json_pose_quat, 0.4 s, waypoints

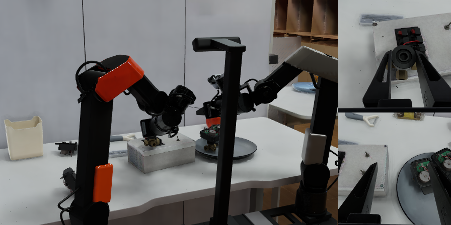R 273 -113 172, 93 15 -34, 16 -99 0, 63. L 268 77 126, 87 -4 -49, -2 -100 4, 30. Camera -902 494 528, 89 -36 -26, -38 -93 0
{"right": {"position": [0.273, -0.113, 0.172], "rotation": [0.044, -0.817, -0.064, -0.571], "gripper": 0.063}, "left": {"position": [0.268, 0.077, 0.126], "rotation": [0.022, 0.863, 0.002, 0.504], "gripper": 0.030}}

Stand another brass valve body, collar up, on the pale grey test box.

{"right": {"position": [0.273, -0.113, 0.171]}, "left": {"position": [0.269, 0.079, 0.118], "rotation": [0.021, 0.868, 0.007, 0.497], "gripper": 0.016}}
